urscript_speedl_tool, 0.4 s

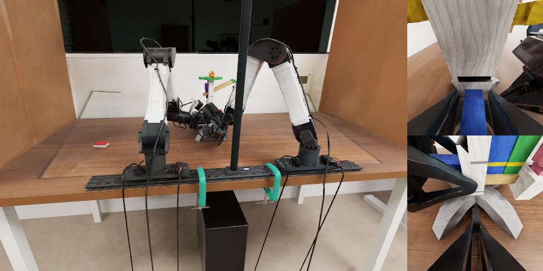R 37 360 925, -15 55 82, 99 3 16, 12. L 17 311 986, 94 27 18, 18 2 -98, 44. Camera 378, 0 36 93, 100 0 0

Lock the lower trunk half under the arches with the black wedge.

speedl(in_tool([0.022, -0.003, 0.004, -0.01, 0.00, 0.04]), a=5) # right
rq_move(237) # right
speedl(in_tool([0.005, -0.015, -0.009, 0.05, -0.02, 0.04]), a=5) # left
rq_move(174) # left
